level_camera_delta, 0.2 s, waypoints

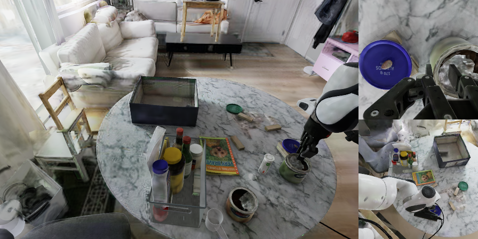R 472 519 465, 2 100 0, -41 1 -91, 29. Camera 597, 3 63 78, 100 -5 0

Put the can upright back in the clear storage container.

R498515505499498502501
